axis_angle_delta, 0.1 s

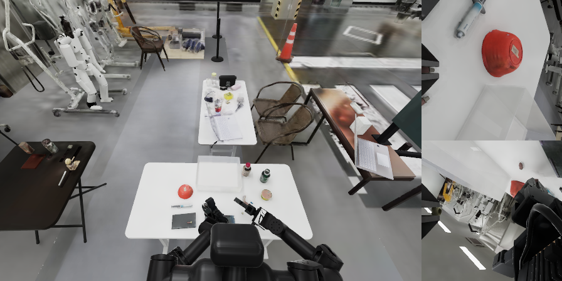R 461 -87 157, 58 81 0, -35 26 90, 10. L 463 118 34, 63 53 -57, 65 -76 0, 8. Camera -51 77 1263, 68 1 -74, 4 -100 2

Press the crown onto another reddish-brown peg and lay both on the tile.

right rotation: -0.41 0.06 -0.91 0.1; gripper: 0.0
left position: -0.5 -1.3 3.1; rotation: -0.57 -0.26 -0.78 9.7; gripper: 0.0
